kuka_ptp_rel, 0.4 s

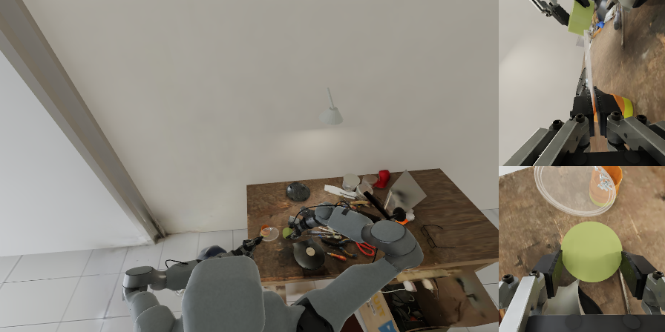R joints -109 -33 44 96 69 -7 -38, 460 -281 123, 17 43 -88, 93 -37 0, 55. L joints 12 -56 71 -90 14 -3 -27, 466 -138 88, 52 -85 -8, -38 -15 -91, 4. Camera -97 -57 1250, 70 -4 -72, -9 -100 -3

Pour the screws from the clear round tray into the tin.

R: GRIP(40.3)
L: PTP_REL {A1 -0.45, A2 1.25, A3 -1.88, A4 -2.69, A5 -8.22, A6 -1.42, A7 4.64}
L: GRIP(0.0)
